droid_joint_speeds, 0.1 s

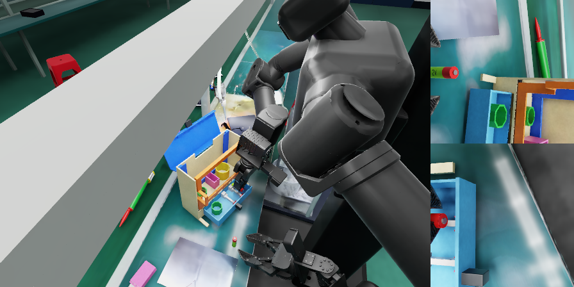R joints -50 -24 110 -125 64 40 93, 183 14 48, 14 -5 -99, 31 95 -1, 14. L joints 62 35 -23 -97 5 -42 27, 91 211 45, 90 -16 -42, -17 -99 0, 49. Camera 47 545 788, 29 -67 -69, -92 -40 0

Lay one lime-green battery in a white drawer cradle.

[0.07, 0.07, 0.08, 0.08, 0.21, 0.09, 0.01, 1.00, 0.00, 0.00, 0.00, 0.00, 0.00, 0.00, 0.00, 0.53]
